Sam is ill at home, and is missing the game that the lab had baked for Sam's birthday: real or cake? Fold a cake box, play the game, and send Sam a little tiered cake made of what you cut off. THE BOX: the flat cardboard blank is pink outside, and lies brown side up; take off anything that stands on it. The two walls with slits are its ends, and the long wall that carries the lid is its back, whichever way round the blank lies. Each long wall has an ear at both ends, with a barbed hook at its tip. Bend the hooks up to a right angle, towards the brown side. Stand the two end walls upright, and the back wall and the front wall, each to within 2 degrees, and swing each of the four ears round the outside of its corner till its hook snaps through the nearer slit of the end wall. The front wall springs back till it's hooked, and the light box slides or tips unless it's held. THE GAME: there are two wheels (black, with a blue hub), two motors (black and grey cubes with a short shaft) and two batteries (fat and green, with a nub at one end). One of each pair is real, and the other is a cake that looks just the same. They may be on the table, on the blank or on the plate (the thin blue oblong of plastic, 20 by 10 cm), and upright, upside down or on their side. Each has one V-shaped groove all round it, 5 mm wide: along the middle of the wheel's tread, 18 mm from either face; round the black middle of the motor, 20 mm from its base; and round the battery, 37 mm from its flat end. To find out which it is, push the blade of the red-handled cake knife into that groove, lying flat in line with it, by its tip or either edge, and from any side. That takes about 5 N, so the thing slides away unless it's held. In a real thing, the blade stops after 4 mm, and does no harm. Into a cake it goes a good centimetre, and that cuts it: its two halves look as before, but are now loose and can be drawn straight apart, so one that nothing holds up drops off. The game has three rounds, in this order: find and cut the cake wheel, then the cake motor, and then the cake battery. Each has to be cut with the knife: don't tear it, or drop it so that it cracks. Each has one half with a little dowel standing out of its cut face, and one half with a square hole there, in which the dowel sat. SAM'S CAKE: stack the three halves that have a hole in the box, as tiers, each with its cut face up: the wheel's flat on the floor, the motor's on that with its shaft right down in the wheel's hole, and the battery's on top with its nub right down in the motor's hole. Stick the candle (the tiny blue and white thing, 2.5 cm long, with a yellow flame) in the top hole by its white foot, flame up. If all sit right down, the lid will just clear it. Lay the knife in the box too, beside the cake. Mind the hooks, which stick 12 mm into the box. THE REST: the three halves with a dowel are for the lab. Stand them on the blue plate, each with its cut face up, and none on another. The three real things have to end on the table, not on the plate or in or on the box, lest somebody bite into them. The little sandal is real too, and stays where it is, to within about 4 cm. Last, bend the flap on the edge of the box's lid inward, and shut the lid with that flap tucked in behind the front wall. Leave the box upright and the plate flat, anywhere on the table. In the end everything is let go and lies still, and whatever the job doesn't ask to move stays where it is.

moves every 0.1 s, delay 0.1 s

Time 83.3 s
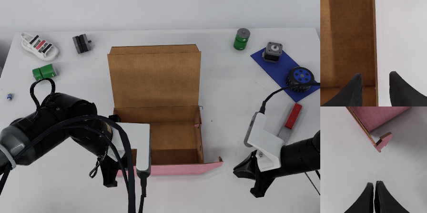C560 R542660296444582505543524587000 L480648299528596500504499400023

R496500493496500503500
R498499495497499502500
R499499497
hold
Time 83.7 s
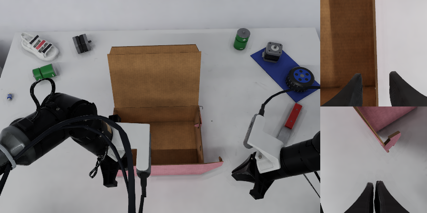C560 R541660294441581502542529586000 L480648299528596500504499400023

hold
hold
hold
L502508500
L504517500
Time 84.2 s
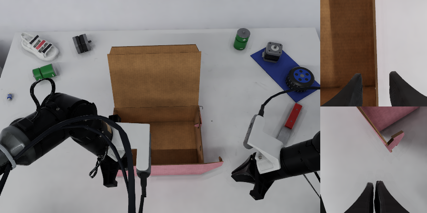C560 R541660294441581501542530586000 L480648299528596500504499400023

L506524499
L506529497
L506529496
L507528497
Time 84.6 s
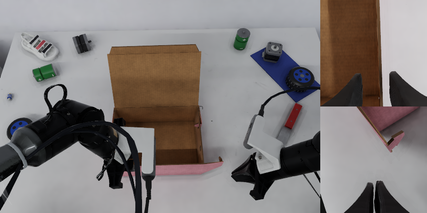C560 R541660294441581501542530586000 L482654299528596502504500400023

L504520497
L502512497
R490500500 L500506496498499500477
R481500500 L499504495498499500477
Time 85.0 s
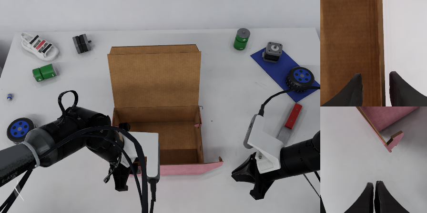C560 R541660294441581501542530586000 L484659300528596502504501400016

R473500500 L499504495498499500491
R471500503 L498504495
R482499512502503500500 L498504495
R494499519502503500500 L498504495
